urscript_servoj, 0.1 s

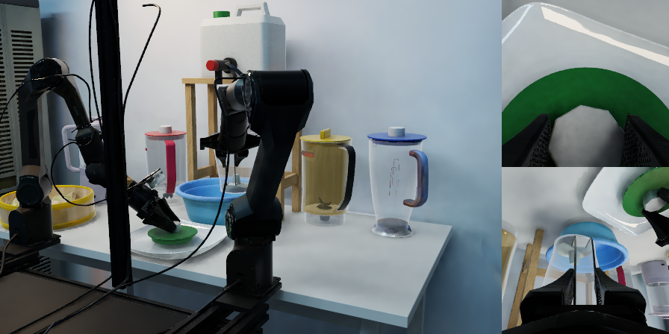R joints 43 52 -37 -13 35 17, 207 -127 214, 58 41 -70, -57 82 1, 23. L joints -54 93 -16 19 -37 -10, 160 11 55, 32 -72 -61, -91 -41 0, 40. Camera -817 -725 421, 87 46 -18, 47 -88 -1
servoj([0.7445, 0.9084, -0.6512, -0.2194, 0.6078, 0.2951]) # right
rq_move(197) # right
servoj([-0.9340, 1.6201, -0.2861, 0.3351, -0.6435, -0.1682]) # left
rq_move(152) # left

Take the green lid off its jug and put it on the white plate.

rq_move(255) # right
servoj([-0.9310, 1.6627, -0.2812, 0.3147, -0.7068, -0.1434]) # left
rq_move(255) # left
